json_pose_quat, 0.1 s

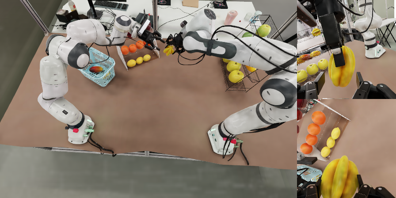R 462 -102 372, 22 41 -89, -36 -81 -46, 62. L 491 -42 375, -40 -88 -26, -85 46 -25, 65. Camera -286 2 1112, 44 2 -90, 7 -100 1
{"right": {"position": [0.462, -0.102, 0.372], "rotation": [0.229, -0.949, 0.208, -0.064], "gripper": 0.062}, "left": {"position": [0.491, -0.042, 0.375], "rotation": [0.465, 0.339, -0.716, 0.395], "gripper": 0.065}}

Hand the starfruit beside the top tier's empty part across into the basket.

{"right": {"rotation": [0.229, -0.949, 0.207, -0.065], "gripper": 0.022}, "left": {"position": [0.489, -0.053, 0.372], "rotation": [0.458, 0.332, -0.720, 0.401], "gripper": 0.089}}
